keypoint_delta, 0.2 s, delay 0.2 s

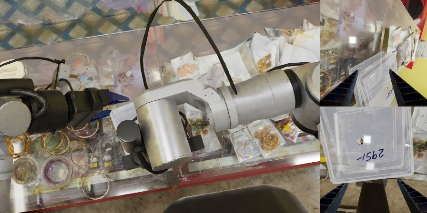R 6 894 137, -2 100 4, 96 1 27, 103. L -100 904 262, 70 65 30, 60 -76 24, 67. Camera 966, 0 96 28, 100 0 0

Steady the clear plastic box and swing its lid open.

R494461512495497511495499512 L501501499497503498502496499
